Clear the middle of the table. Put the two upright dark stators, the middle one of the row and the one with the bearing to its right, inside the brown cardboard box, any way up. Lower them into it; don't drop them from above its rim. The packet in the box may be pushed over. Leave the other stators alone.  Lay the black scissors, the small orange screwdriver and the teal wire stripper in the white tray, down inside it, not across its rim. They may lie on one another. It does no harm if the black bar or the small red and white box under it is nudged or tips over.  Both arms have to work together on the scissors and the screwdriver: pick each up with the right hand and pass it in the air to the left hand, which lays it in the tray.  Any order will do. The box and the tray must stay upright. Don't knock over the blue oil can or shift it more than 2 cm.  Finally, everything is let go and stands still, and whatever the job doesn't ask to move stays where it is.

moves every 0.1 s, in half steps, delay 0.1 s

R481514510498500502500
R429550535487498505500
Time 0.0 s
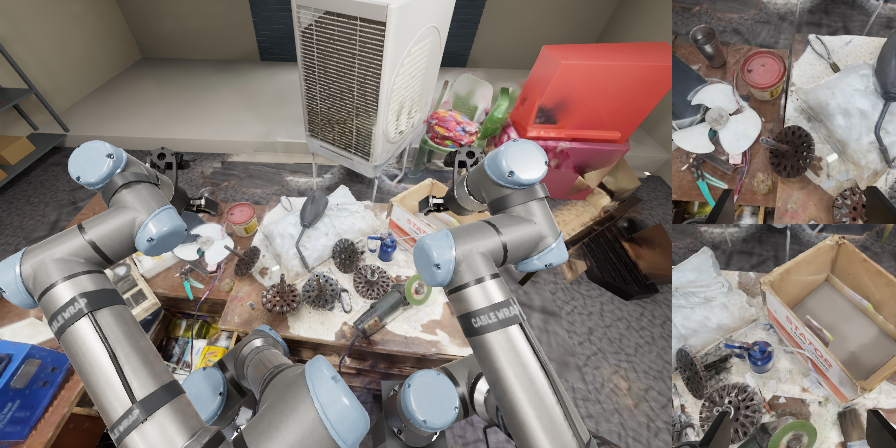C548 R570631380499587549600501499088 L413633382502587549600499498087

R350606565473496510500
R259672580458494515500
R285652565462494512500
R335618541472496508500
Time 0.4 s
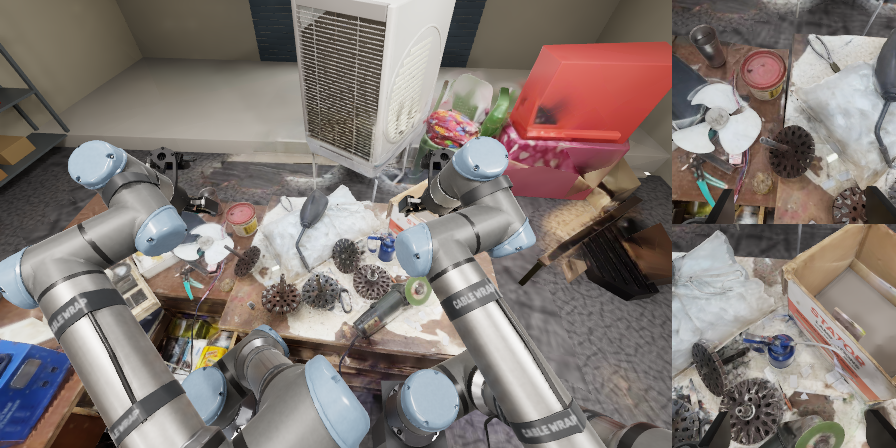C548 R552645388494592539600506501088 L413633382502587549600499498087

R295652520464496504500
R242700492455498500500
R274678487459498499500
R328638482469498499500
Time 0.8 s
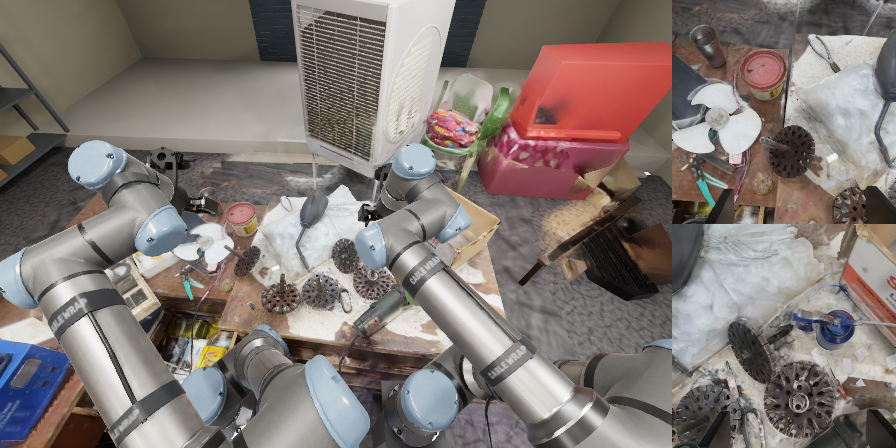C548 R526664391492597524600508501088 L413633382502587549600499498087

R310662452465500492500
R296686422462500487500
R330658427468500489500
R336662410470502485500
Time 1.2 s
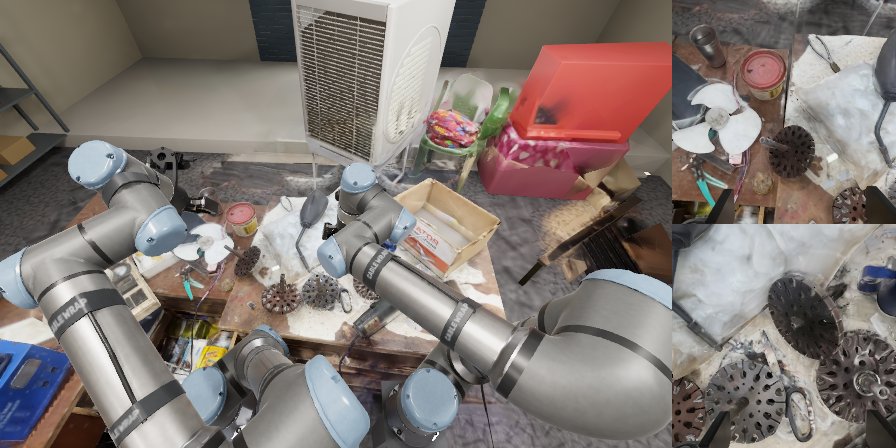C548 R503683385494599510600506500088 L413633382502587549600499498087

R375630419476502487500
R413594440484502490500
R446560459489500493500
R472534477495500497500
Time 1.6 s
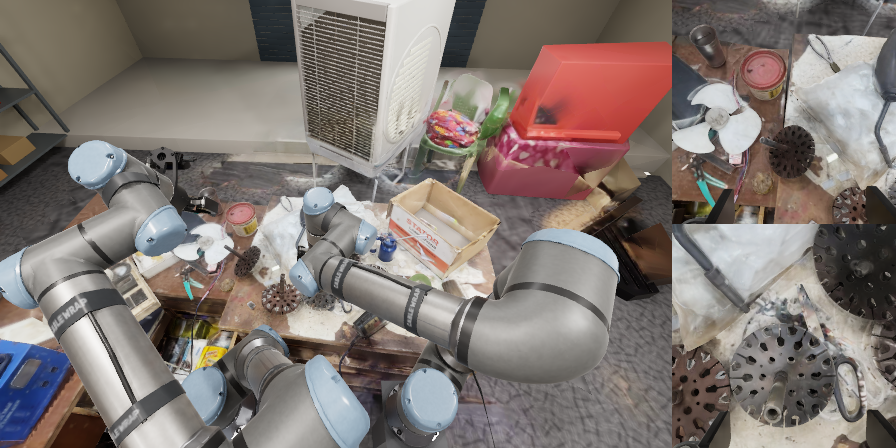C548 R489697377499600501600501499088 L413633382502587549600499498087

R486516489
R493508494
R497504497
R498504498
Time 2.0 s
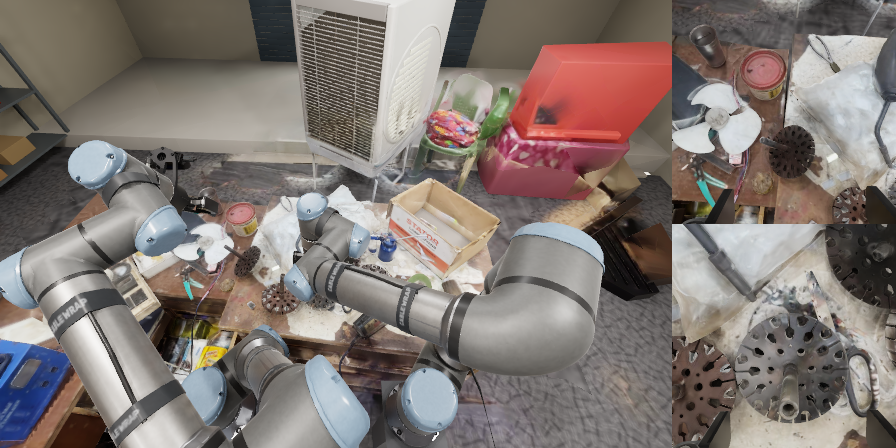C548 R488699375500600500600500500088 L413633382502587549600499498087

R498502500
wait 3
R496524499
R494564499
R494586499
R496576499
R498556498
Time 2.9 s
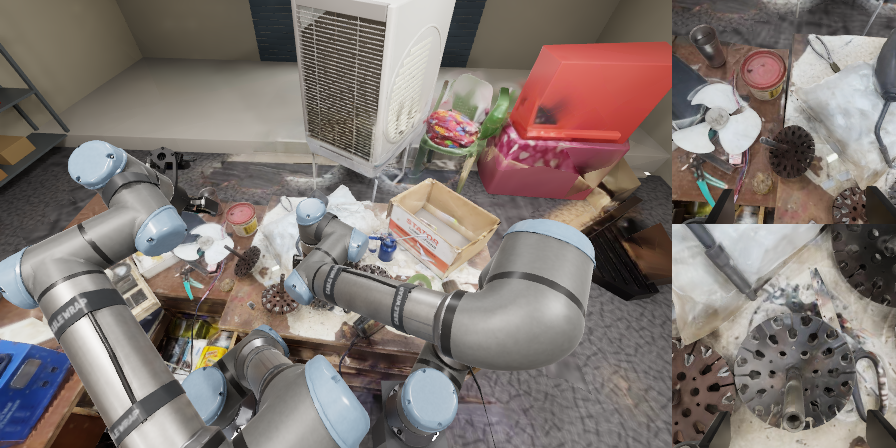C548 R487706375500600500600500499088 L413633382502587549600499498087

R500532498
R500516498
R500508500
hold
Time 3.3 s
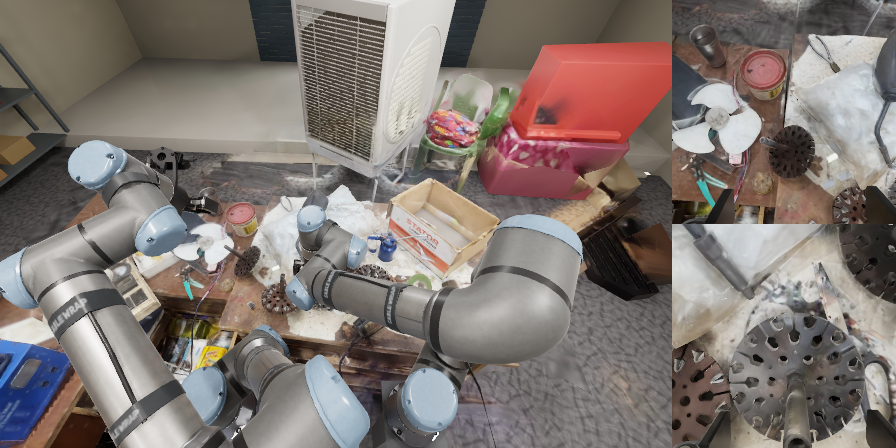C548 R487710375500600500600500499088 L413633382502587549600499498087

hold
hold
hold
R500500498500500500460
R500500498500500500460
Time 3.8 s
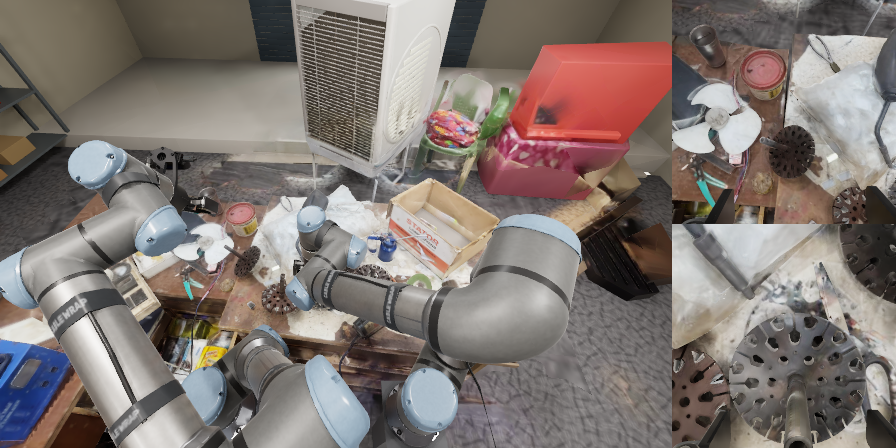C548 R487710375500600500600500499088 L413633382502587549600499498087

R500500498500500500460
hold
R500498500500500500460
R500498500500500500460
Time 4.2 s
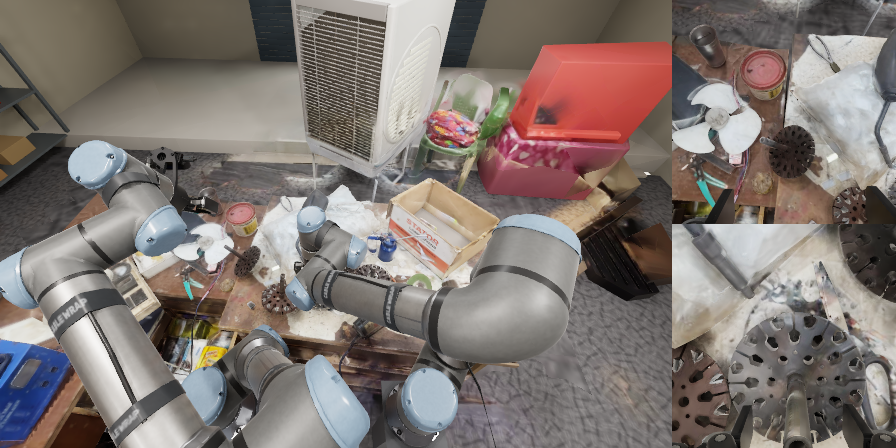C548 R487710375500600500600500499048 L413633382502587549600499498087

R500498500500500500460
R500498500500500500460
R500498500500500500460
R500496500500500500473
